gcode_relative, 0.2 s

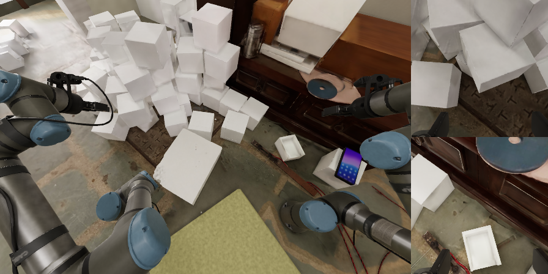R 376 -501 406, 45 1 -89, 2 -100 0, 88. L 371 500 418, 49 0 -87, -1 -100 0, 87. Camera -21 2 923, 47 4 -88, 4 -100 -3

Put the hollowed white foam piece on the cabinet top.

T1 G91 G1 X2.4 Y2.3 Z-6.7 A0.0 B0.1 C0.2 S87.6
